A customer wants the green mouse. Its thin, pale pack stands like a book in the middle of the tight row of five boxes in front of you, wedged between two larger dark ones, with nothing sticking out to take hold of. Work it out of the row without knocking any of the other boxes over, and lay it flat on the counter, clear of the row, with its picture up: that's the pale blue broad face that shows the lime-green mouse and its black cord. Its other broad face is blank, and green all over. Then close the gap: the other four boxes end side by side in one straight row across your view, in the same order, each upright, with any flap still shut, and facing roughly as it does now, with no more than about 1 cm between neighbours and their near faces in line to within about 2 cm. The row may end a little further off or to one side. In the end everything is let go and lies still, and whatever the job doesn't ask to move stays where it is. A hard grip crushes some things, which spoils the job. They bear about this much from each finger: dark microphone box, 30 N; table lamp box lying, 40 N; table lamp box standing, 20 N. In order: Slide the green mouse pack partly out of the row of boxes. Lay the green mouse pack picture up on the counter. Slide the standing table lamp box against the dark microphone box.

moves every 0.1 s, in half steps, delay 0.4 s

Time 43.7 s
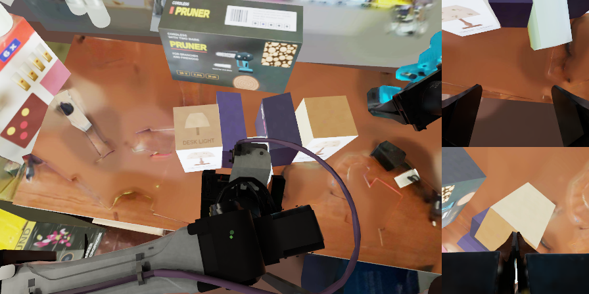C568 R585623323499584554552547428000 L511635279506573569600500491087

R495544480479518536500 L545518537514498503500
R492558479473520540500 L524530552512490503500
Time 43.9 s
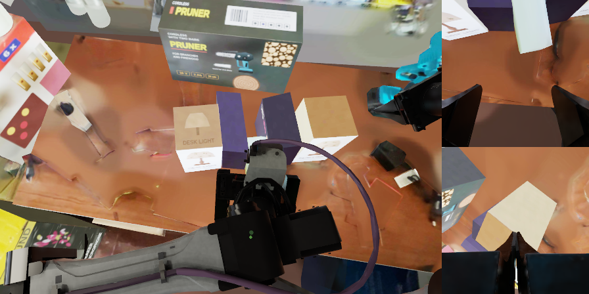C568 R587625323498585552545547424000 L519637279508572569599499490087

R484566477469524544500 L501536564510484503500
R480554475473518538500 L492520561512484501500
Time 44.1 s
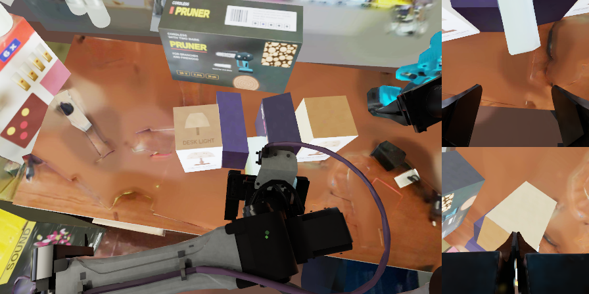C568 R588627323496586551540548422000 L522639280508571570599500489087

R480558473473518538500 L487524565512482503500
R480556471473518538500 L486532557510484505500
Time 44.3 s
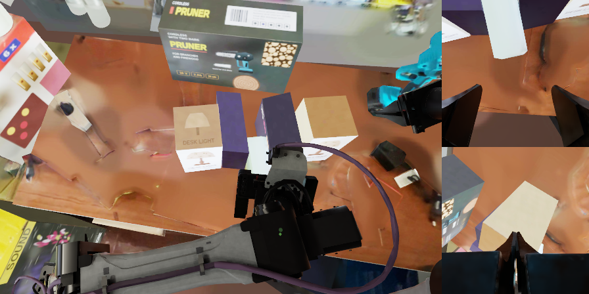C568 R589630323493588548533547418000 L525643281508571570599500489087

R482558471473518538500 L486542553508484505500
R482548471476514534500 L485536543509486507500
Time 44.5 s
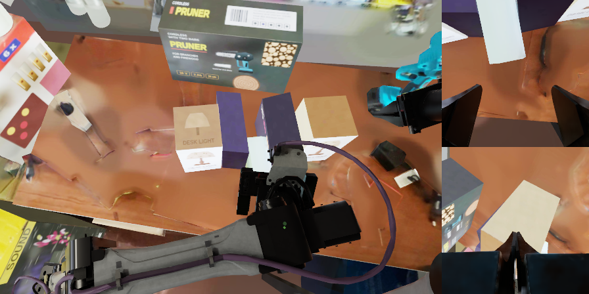C568 R589634324490589544525546415000 L525645285505570571600500493087

R482534469480508528500 L485530539508486505500
R480518471486504521500 L489524535508488505500
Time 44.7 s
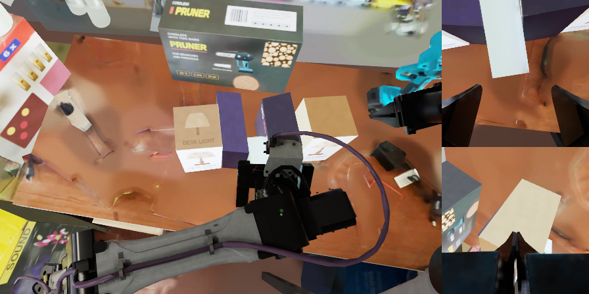C568 R589636324487590542519544412000 L525645288504570572600499495087

R482514471487502519500 L487524535508488505500
R484514471487500517500 L485526535509488507500
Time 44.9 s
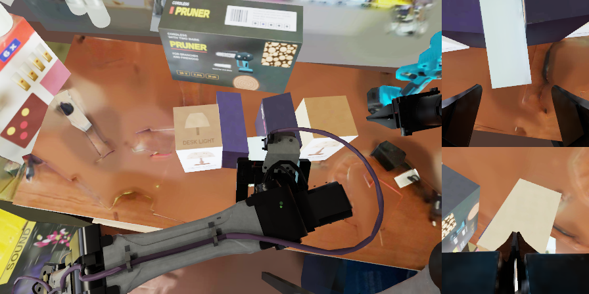C568 R589640324484591539513541410000 L524649291502570572600500498087

R484516471487500517500 L485526535509488507500
R484516471487500517500 L484524531507488508500
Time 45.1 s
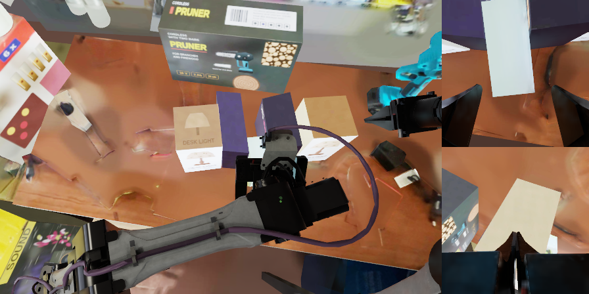C568 R589641324483591539512541410000 L524649292501570572600499499087

R484516473487500517500 L484524531506488506500
R484516471487500515500 L486520531508488505500
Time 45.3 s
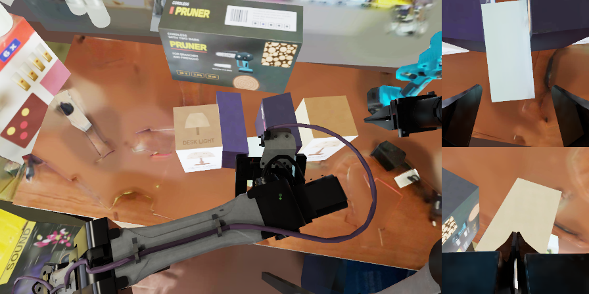C568 R589641324483590539511541410000 L524651294500570572600499501087

R484516471487500515500 L488514527508490505500
R484516473487500515500 L488512521508492505500
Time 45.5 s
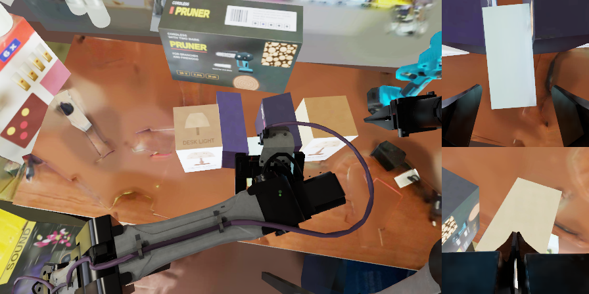C568 R588641324482590539511541410000 L524652295499570572600499502087

R484516471487500515500 L489510519508494505500
R484516471487500515500 L489508519508494505500
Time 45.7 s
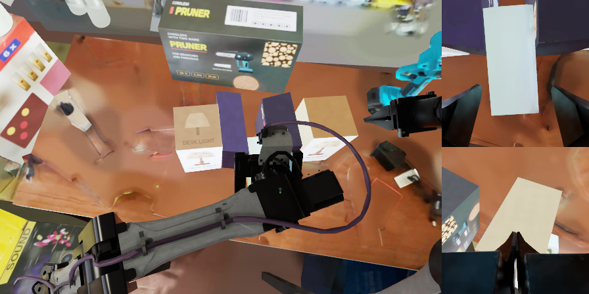C568 R588641324482590539511541410000 L524653296498570572600499504087

R484516471487500515500 L487508517507494508500
R484516471487500515500 L485506517507494508500
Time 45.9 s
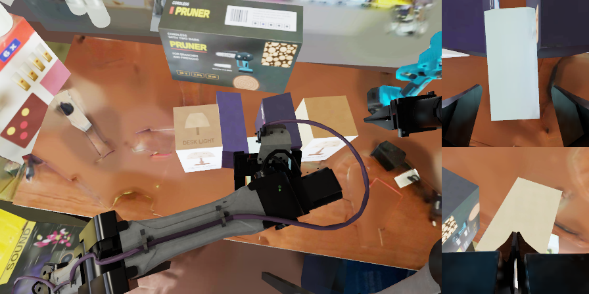C568 R588641324482590539511541410000 L523654297497570572600499505087

R484516471487500515500 L485506517507494508500
R486514475489500515500 L485506517507494508500
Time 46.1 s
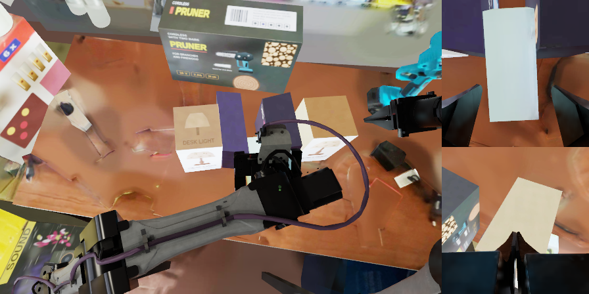C568 R588641324482590539511541410000 L524654297498569572600499505087

R491510481491500511500 L485506517507494508500
R493504488494500506500 L485506517507494508500
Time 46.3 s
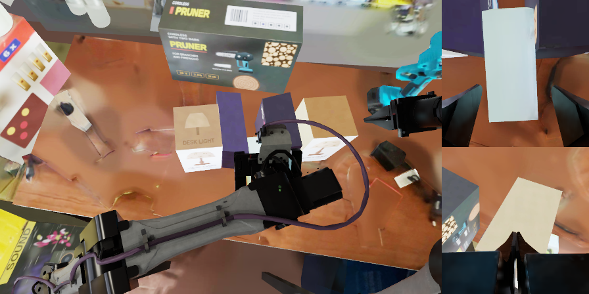C568 R588641324482590539511541409000 L524654297498569572600499505087

R495504492494500504500 L487506515507494508500
R495504492 L491504511504496506500
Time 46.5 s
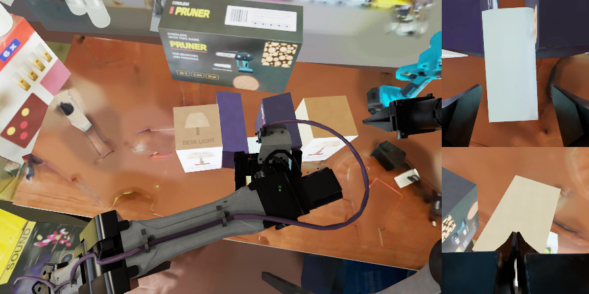C568 R587642322479591537510539408000 L524654297498569572600499505087

R496502494 L494500504
R498500496 L496494502
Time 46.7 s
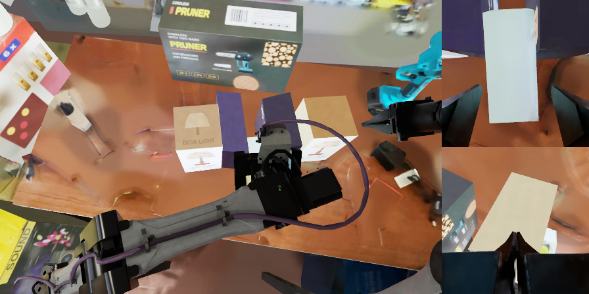C568 R587642321478591536509538408000 L523654298496569573600499505087

R498500496 L498492502
L498492500
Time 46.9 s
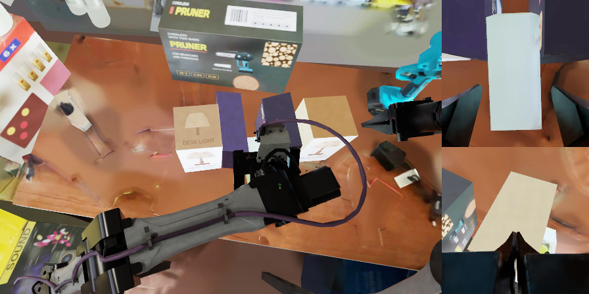C568 R587642321478591535509538408000 L523656299494568573600501507087

L498492500
L498492500
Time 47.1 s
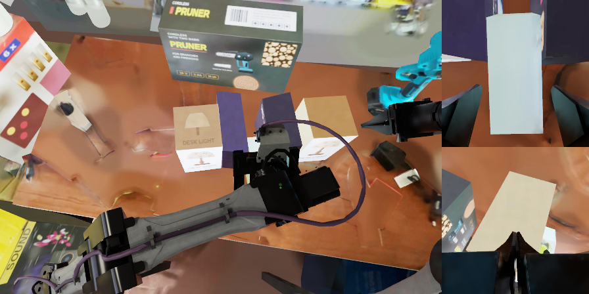C568 R587643321477591535509537408000 L523656299494568574600501507087

L498492500
L498494500
L498494500
L498494500
R500496502 L498494500
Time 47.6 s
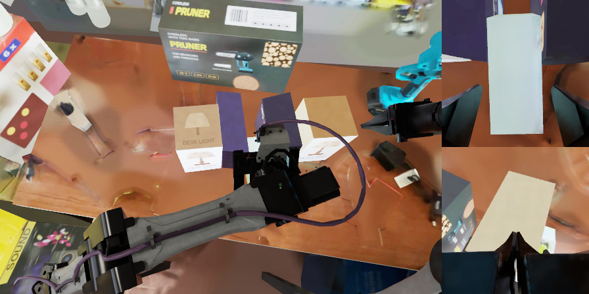C568 R587643321477591534509537407000 L523656299494567574600501507087

R500496502 L498494500
R500496504 L498494500
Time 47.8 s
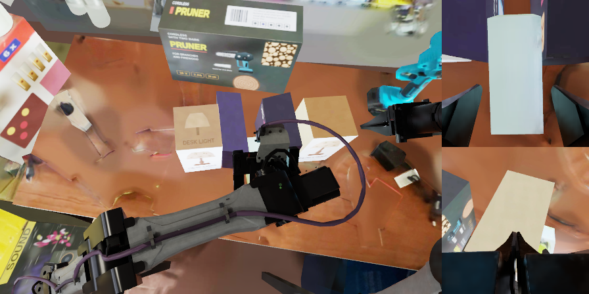C568 R586643320476591533509536407000 L523655299494567574600501507087

R500496502 L500496500500500500460
R500496502 L500498500500500500460
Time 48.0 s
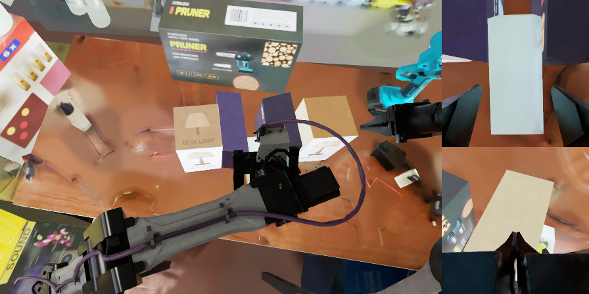C568 R586643320476591533508536407000 L522655299494567574600501507087

R500496504 L500498500500500500460
R500496504 L502500500500500500460
R500496504 L502500500500500500460
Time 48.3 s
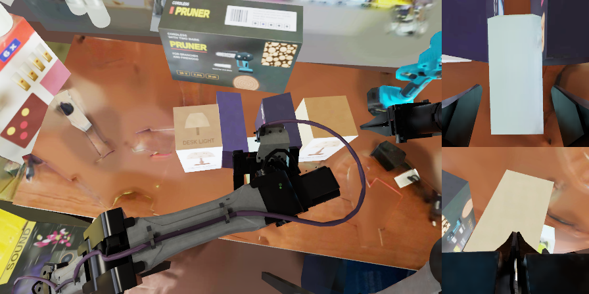C568 R586643320476591533508536407000 L522655299494567574600501507071

R500496504 L502500500500500500460
R500496502 L502500500500500500460
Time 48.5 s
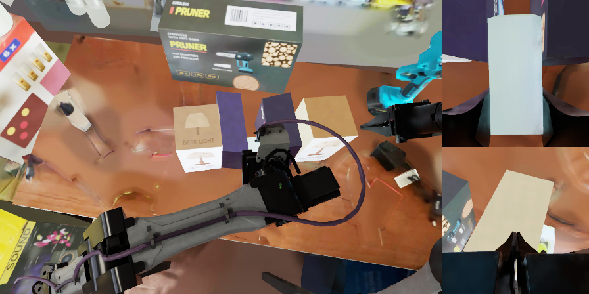C568 R586643320476591533508536407000 L522655299494567574600501507045

R500496502
R500496502 L500492470500504500490
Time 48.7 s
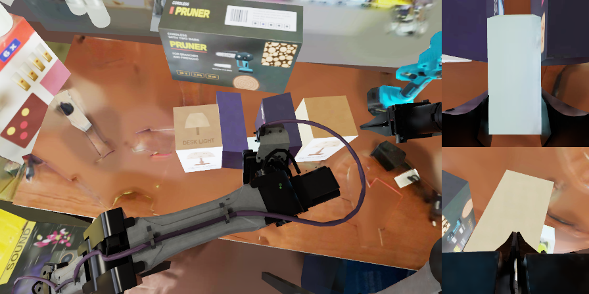C568 R586643320476591533508536407000 L522655299494567574600501507045

R500496502 L500484442500510500490
R500496502 L497482436500510500490
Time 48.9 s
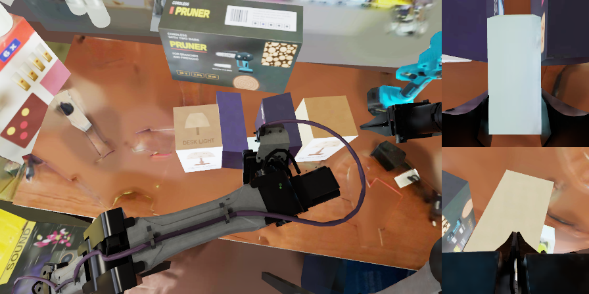C568 R586643320476591533508536407000 L522655299494567574600501507045

R500496502 L495476412498516500490
R500496502 L494468398496518498490
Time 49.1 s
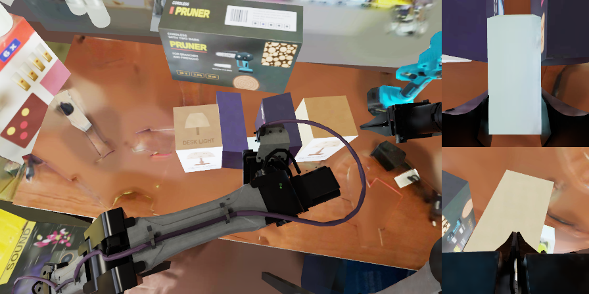C568 R586643320476591533508536407000 L523655299494567574600501507045

R502496502 L493468406494516498490
R500496502 L493460406494516496490
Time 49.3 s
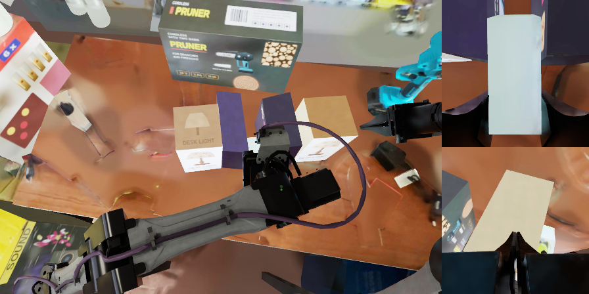C568 R586643320476591533508536407000 L523655297494565575600502507045

R500496502 L489452407496516494490
R500496502 L486450419495512492490
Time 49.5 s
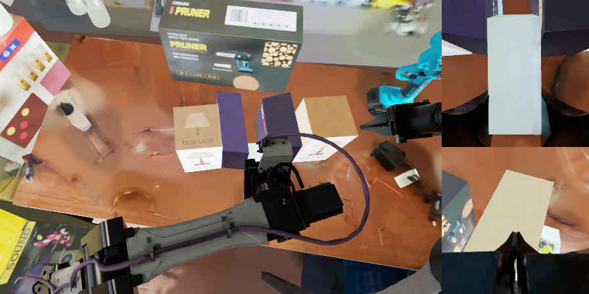C568 R586643320476591533508536407000 L523655291496565576600503503045

R500496502 L462446425495510492490
L439448434493508492490
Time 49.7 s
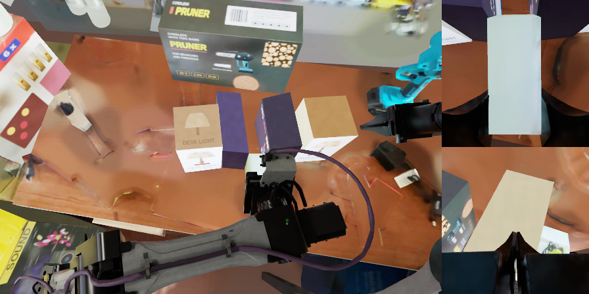C568 R586643320476591533508536407000 L523655284498565576600505499045

L426452443492506495490
L421452458491502491490
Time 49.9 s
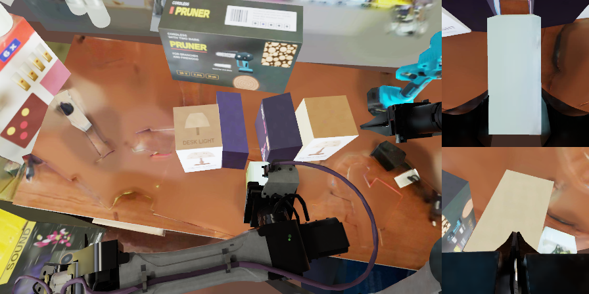C568 R586643320476591533508536407000 L523654278500566575600505495045

L417460468491500491490
L406470473489500493490
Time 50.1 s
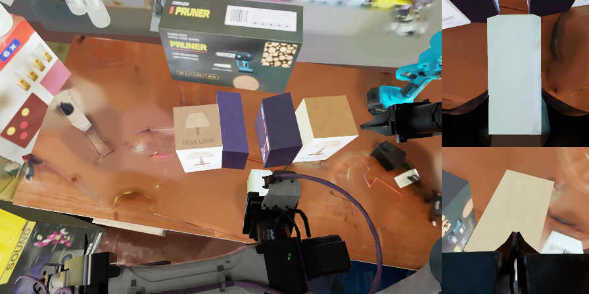C568 R587643320476591533508536407000 L520652274501566575600505493045

L432474477491500491490
L432476481491500491490
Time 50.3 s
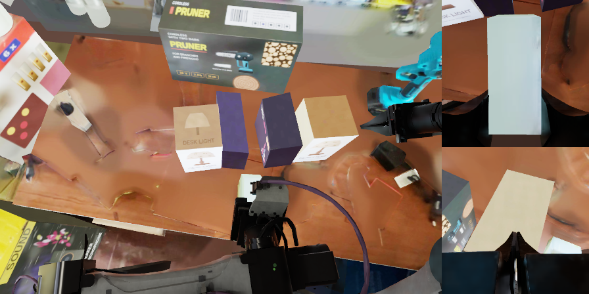C568 R587643320476591533508536407000 L514650271502567575600505493045

L428478481489498491490
L410482481489498491490
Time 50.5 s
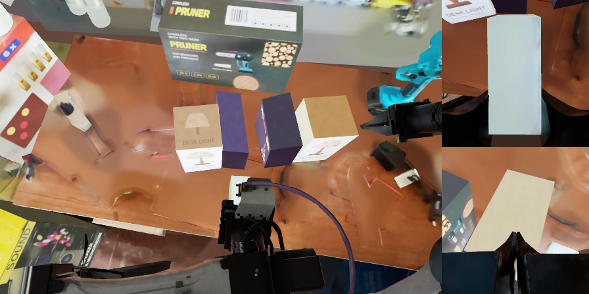C568 R587643320476591533508536407000 L506648270501567574600506494045

L433478483489498489490
L429478487491498491490
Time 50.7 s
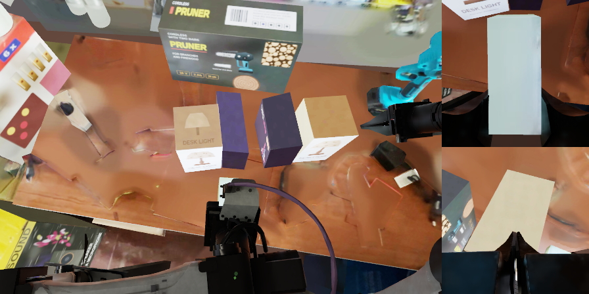C568 R587643320476591533508536407000 L502647269501568573600505494045

L423484488489498493490
L403490485490496495490
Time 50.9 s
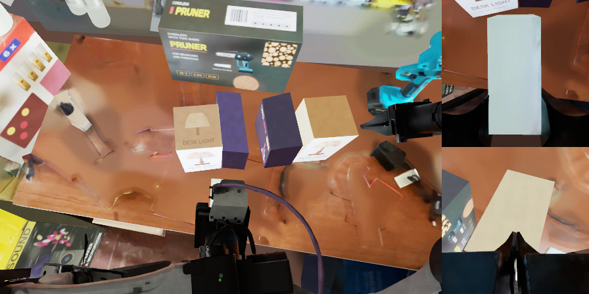C568 R587643320476591533508536407000 L495647268500569572600506494045

L423488488490498495490
L421488492493496490490
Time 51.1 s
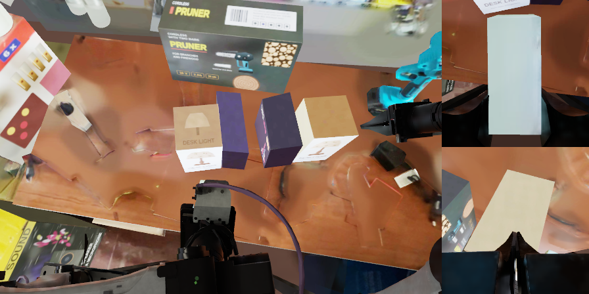C568 R587643320476591533508536407000 L491645268501570572600503495045

L415496496495492488490
L400500499495490488490
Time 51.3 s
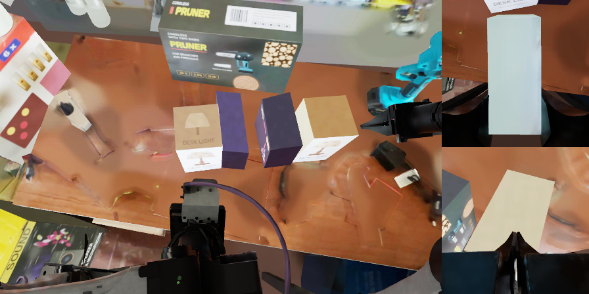C568 R587643320476591533508536407000 L484645268500571571600503496045

L428494497497492486490
L432496505501490482490
